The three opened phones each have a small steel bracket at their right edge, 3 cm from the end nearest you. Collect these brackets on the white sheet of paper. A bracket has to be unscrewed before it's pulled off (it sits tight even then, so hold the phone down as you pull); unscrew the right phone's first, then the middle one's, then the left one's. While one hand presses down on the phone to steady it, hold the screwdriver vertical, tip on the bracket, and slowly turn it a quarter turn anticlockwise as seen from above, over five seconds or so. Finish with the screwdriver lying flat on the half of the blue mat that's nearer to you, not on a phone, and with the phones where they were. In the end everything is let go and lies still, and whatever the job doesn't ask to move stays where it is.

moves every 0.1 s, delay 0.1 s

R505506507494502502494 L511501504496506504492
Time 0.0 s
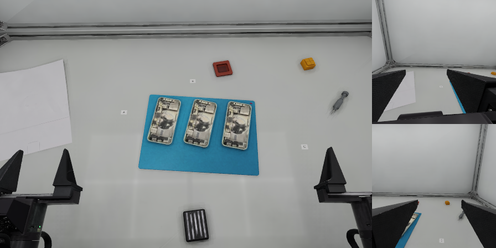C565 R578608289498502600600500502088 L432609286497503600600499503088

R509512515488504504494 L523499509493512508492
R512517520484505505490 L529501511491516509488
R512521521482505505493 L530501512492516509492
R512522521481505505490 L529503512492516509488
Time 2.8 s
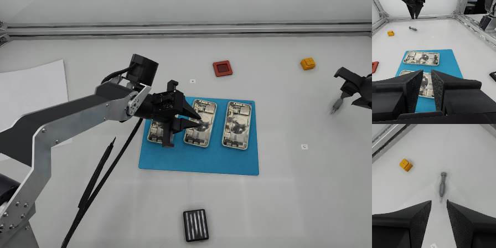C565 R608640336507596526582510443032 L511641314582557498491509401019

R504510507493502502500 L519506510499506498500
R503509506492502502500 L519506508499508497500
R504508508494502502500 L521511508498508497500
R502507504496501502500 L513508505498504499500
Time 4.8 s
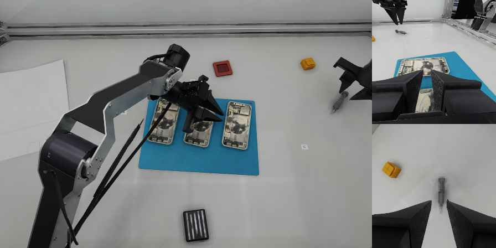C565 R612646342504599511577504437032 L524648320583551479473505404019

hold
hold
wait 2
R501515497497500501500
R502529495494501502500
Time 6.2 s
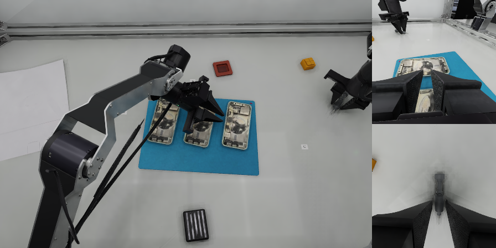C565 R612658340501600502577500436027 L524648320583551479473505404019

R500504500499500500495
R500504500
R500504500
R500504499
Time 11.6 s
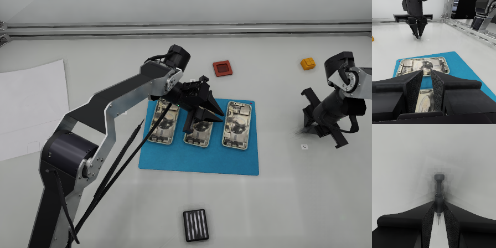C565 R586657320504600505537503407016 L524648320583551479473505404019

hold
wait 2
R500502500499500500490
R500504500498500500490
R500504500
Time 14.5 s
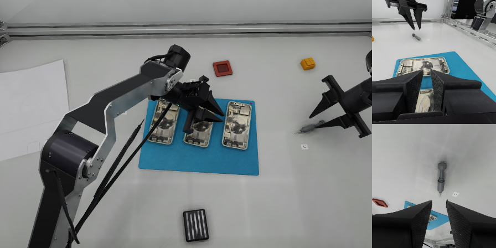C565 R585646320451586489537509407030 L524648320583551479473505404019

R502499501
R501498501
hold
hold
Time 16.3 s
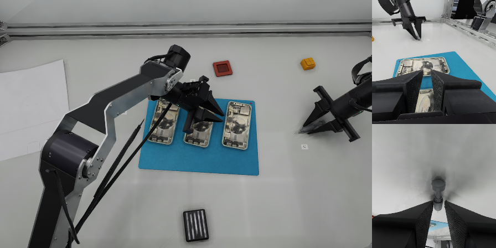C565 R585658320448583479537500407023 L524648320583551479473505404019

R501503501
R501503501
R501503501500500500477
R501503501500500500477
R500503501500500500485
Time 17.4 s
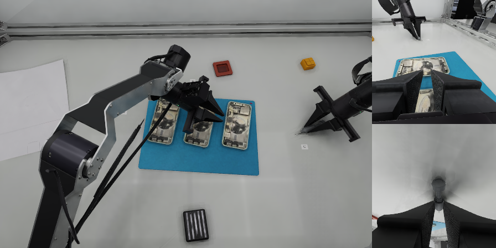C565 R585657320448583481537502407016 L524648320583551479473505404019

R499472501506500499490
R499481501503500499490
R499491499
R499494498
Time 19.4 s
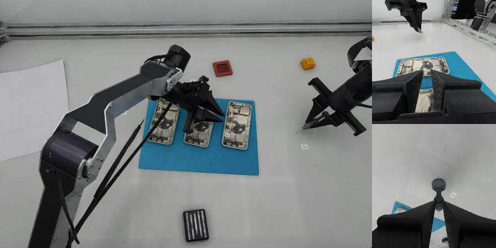C565 R580646318473595484554501416016 L524648320583551479473505404019

R482492499509487485490
R481492498509487485490
R481493498510488486490
R481493499511488487490
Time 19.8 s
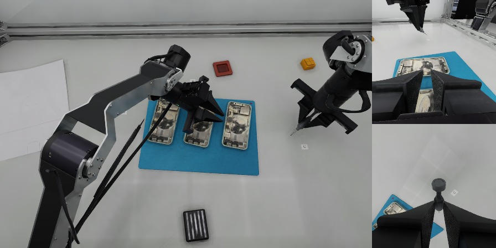C565 R574643317495600492566497425016 L524648320583551479473505404019

R481493498511488487490
R481493498512488487490
R480494498513489487490
R480494498514489488490
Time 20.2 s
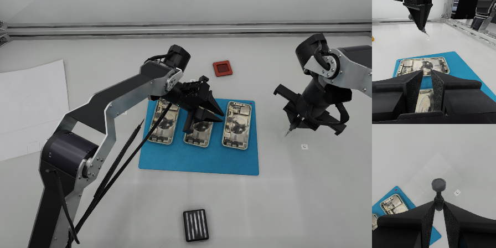C565 R568641317513599507576495435016 L524648320583551479473505404019

R479495498515489489490
R479495497515490490490
R479495497516491490490
R478495497516491491490
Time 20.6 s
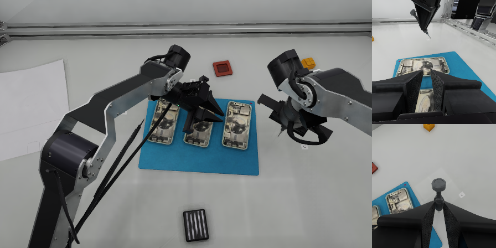C565 R562639316526592529582495443016 L524648320583551479473505404019

R477496497517491492490
R478497497518491492490
R478498496518492493490
R477498495518493495490
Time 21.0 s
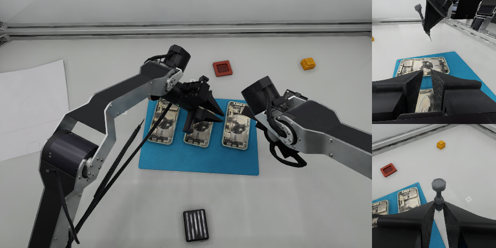C565 R554638315532579552587497451016 L524648320583551479473505404019

R477499495519494496490
R478500495519495497490
R485502496512496498490
R487504496509497499490
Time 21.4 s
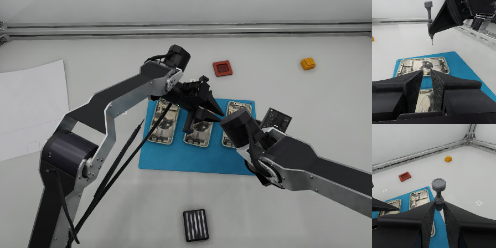C565 R547637313531564570590504457016 L524648320583551479473505404019

R489504498510499499490
R488505498509498499490
R490507497507498499490
R494505498505499499490
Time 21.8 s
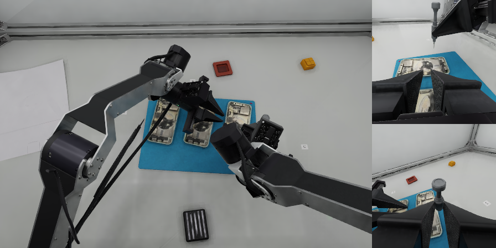C565 R543637313530555578590510459016 L524648320583551479473505404019

R497507499
R498508501500500498490
R499509501499500497490
R499507501
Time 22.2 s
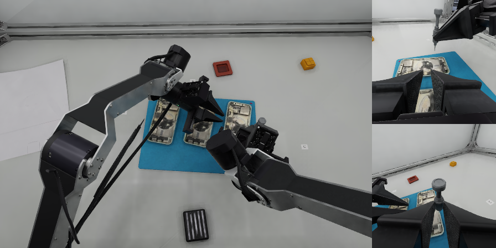C565 R542640313530554579591508459016 L524648320583551479473505404019

R499504501
hold
hold
hold
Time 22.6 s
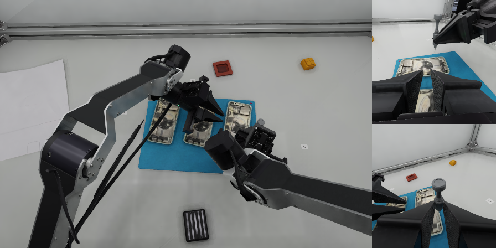C565 R542641313531554578591507459016 L524648320583551479473505404019

hold
hold
hold
hold
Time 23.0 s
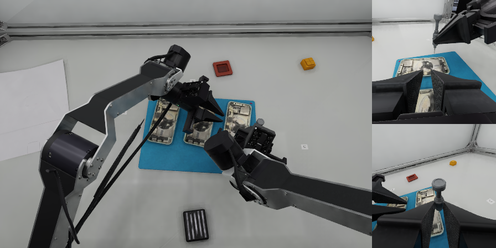C565 R542641313531554579591508459016 L524648320583551479473505404019

R498502497499500499490 L511509494
R497505495498499498490 L519516490498500501500
R497506494498499498490 L519518487497501501500
R499507496 L511517492497501502500
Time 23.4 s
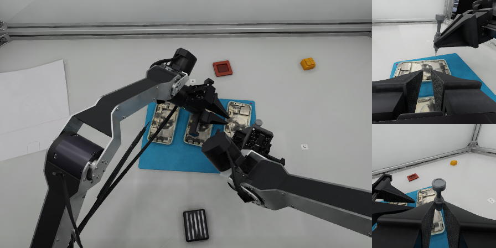C565 R541642312531554579591507460016 L530652317583550477472503404019

R500507498498500498490 L506512499
R501507499498500498490 L503510501
R501506500498500498490 L501509500499499501500
R501507500 L498511499499499502500
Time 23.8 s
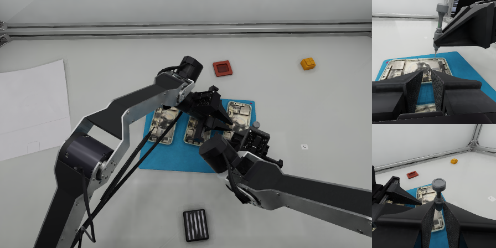C565 R541644312531554578591505460016 L532655317583551476472501404019

R501506500498500498490 L497514498498499503500
R501505499 L497512498498500503500
R502505497497500499490 L497511498499499503500
R504507495496499499490 L498511498
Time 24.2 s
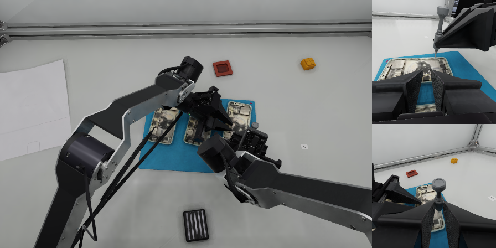C565 R540645312532554578591503460016 L531656317583551476472500404019

R504507494496499499490 L497511498
R504509493496499499490 L497511498499500503500
R505511492495499498490 L497511498499500503500
R506514491494499498490 L498511498
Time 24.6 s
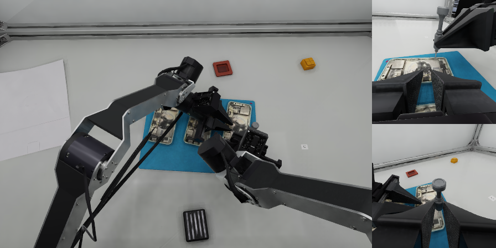C565 R540645312532555577592503460016 L531656317583551476472500404019

R506516490493499497490 L498511498
R506515490493499497490 L498511498
R506515490493499497490 L498510499
R506515490493499497490 L498510499
R506515490493499497490 L498510498
R506515490493499497490 L498510499
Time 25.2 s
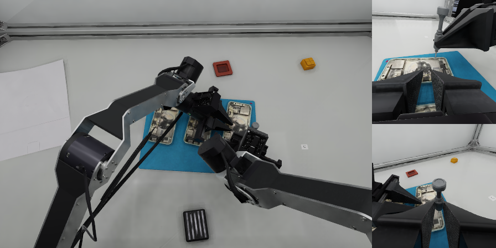C565 R541645312532555577592504460016 L531656317583551476472500404019

R506515490493499497490 L498510498
R506514490493498497490 L498510498
R506514490493498497490 L498510499
R506514490493499497490 L498510498
R506514490493499497490 L498510498
R506514490493499497490 L498510499
R506514490493499497490 L498510499
R506514490493499497490 L498510499
R508514490493495497490 L498510499
R509514489493491497490 L498510498
R509513489494489498490 L498510498
R508513489494490498490 L498510499
R509513489494490497490 L498510499
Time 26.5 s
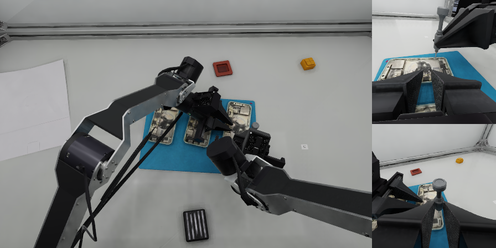C565 R540645312522555581596504471016 L531656317583551476472500404019

R509513490494490497490 L498510498
R509513490494490497490 L498510498
R509513490494490497490 L498510499
R509513490495490497490 L498510499
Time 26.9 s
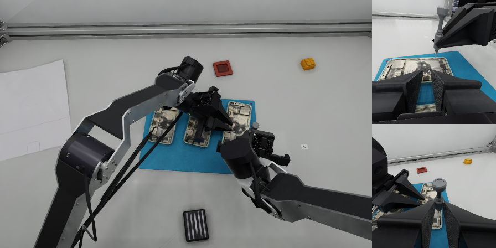C565 R540645312511555583599503485016 L531656317583551476472500404019

R509513490495490497490 L498510499
R509513490495490497490 L498510498
R509513490494491497490 L498510499
R509513490494491497490 L498510499
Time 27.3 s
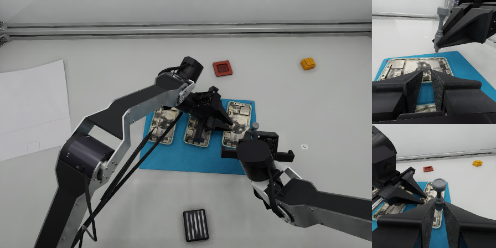C565 R540645311499555584600503499016 L531656317583551476472500404019

R509513491495491497490 L498510499
R509513491495491497490 L498510498
R509513491495491497490 L498510498
R509512491495491497490 L498510499
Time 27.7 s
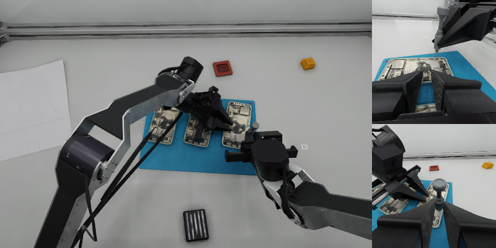C565 R540645311488555583599503513016 L531656317583551476472500404019

R509512491495491498490 L498510499
R509512492495491498490 L498510498
R509512492495492498490 L498510498
R509512492495492498490 L498510499
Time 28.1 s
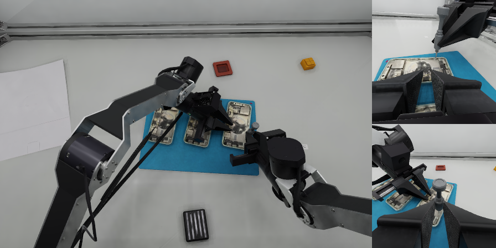C565 R540645311476555580596503527016 L531656317583551476472500404019

R509512492495492497490 L498510499
R509512492495492497490 L498510499
R508512493495492498490 L498510499
R509512493495493498490 L498510499
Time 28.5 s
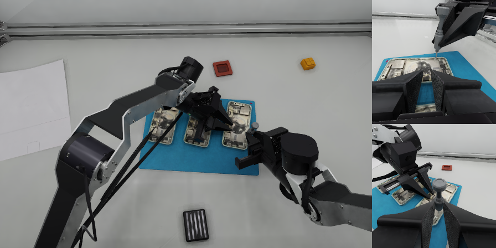C565 R539645311465555576591503541016 L531656317583551476472500404019

R508512493495493498490 L498510498
R508512493495492498490 L498510499
R508512493495492498490 L498510499
R508512494495493498490 L498510498
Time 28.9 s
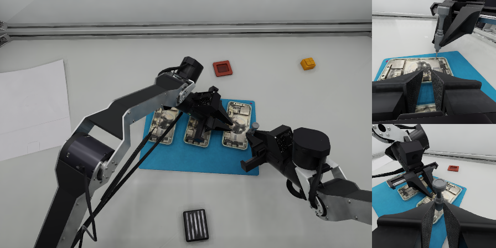C565 R539645310455555570585502553016 L531656317583551476472500404019

R507512494495493498490 L498510498
R507512494494493498490 L498510499
R507512494494493499490 L498510499
R507512494494492499490 L498510499
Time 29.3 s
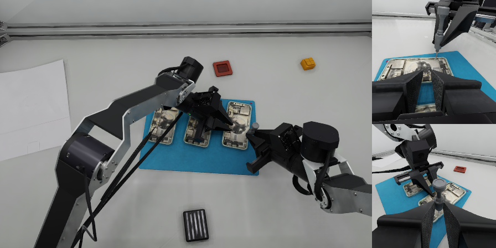C565 R539645310446555564577502564016 L531656317583551476472500404019

R507512495495492498490 L498510499
R507512495494493498490 L498510499
R506512495494493498490 L498510498
R506512495495493498490 L498510498
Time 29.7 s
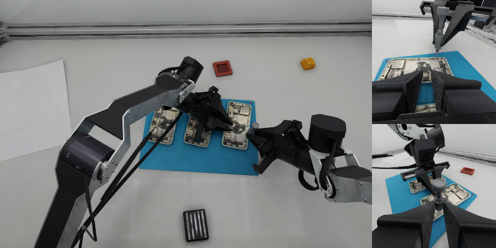C565 R539645310437555555567502574016 L531656317583551476472500404019

R506512495495493499490 L498510499
R506512495494493499490 L498510498
R506512496494493498490 L498510498
R506512496494493498490 L498510499
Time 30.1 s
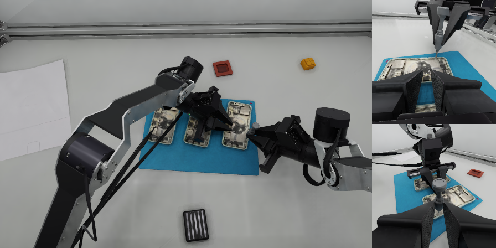C565 R540645309430555546556502583016 L531656317583551476472500404019

R506512496495493498490 L498510498
R505512496495493497490 L498510498
R505512496495493497490 L498510499
R505512497495493497490 L498510498
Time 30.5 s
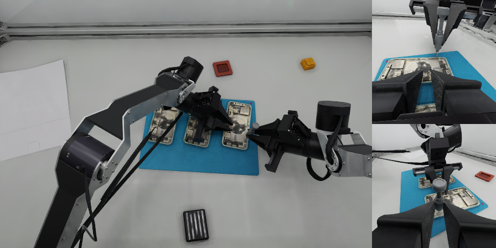C565 R540645309425555536544502590016 L532656317583551476472500404019

R506512497495493498490 L498510498
R505513495494492497490 L498510499
R505513493494492497490 L498510498
R505513493494496497490 L498510498
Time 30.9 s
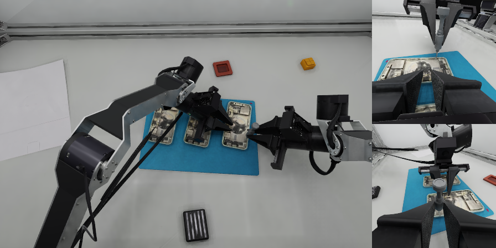C565 R540645309420555525531501595016 L532656317583551476472500404019

R505513494494500497490 L498510499
R505513494495502496490 L498510499
R505513494495502496490 L498510498
R505513494495502496490 L498510498
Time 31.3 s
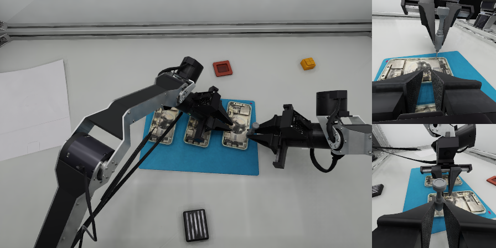C565 R540645309420555524530502596016 L532656317583551476472500404019

R505513494495502496490 L498510499
R505513494495502496490 L498510498
R505513494495502496490 L498510499
R505513494495502496490 L498510499
R505513494495502496490 L498510498
R505513494495502496490 L498510498
R506513494495502496490 L498510499
R506513494495502496490 L498510499
R503504498499501498490 L500501500500500500500
R501494502502501500490 L502493502502500499500
R502487501505501499490 L501486502503500498500
R502480500507501499490 L501479501504500498500
R498479502501505495490 L488475502503499498500
R494480504494509492490 L476473503502498497500
R489482504492510490490 L468474506502496497500
